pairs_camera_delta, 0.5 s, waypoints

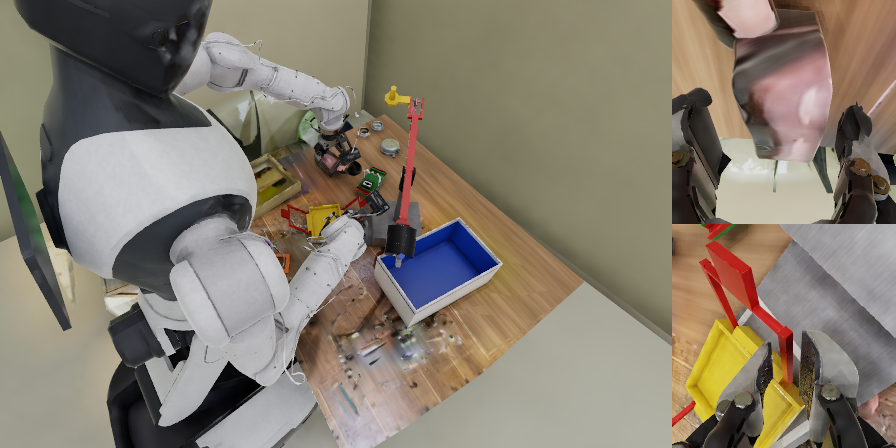R 64 -10 1069, 19 -21 96, 61 79 5, 18. L -27 -245 1223, -3 46 89, -81 50 -29, 77. Camera 919, 0 -58 -81

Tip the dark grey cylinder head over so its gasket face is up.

R: position x=+1 y=+0 z=+0 rotation rx=-0.1 ry=+0.0 rz=+0.0 grip=-16 | L: position x=-2 y=+9 z=+12 rotation rx=+0.1 ry=-0.2 rz=+0.0 grip=-4
